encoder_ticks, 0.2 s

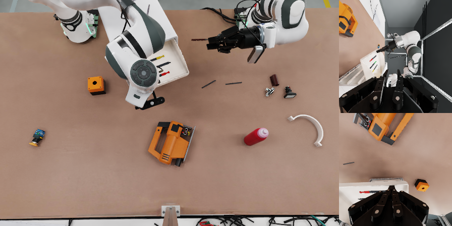R joints 38 38 1 -69 7 87 18, 468 -92 230, -36 -10 -93, 34 -94 -3, 1. L joints -49 -23 27 -157 -107 119 53, 369 169 384, 16 -99 -1, 2 0 100, 30. Camera 868 15 1010, -34 -1 -94, 1 100 -1
2482,2484,2059,1260,2131,3039,2252,1,1489,1787,2360,261,829,3399,2647,30

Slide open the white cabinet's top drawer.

2483,2530,2056,1331,2110,3006,2237,0,1489,1819,2370,277,804,3389,2676,30
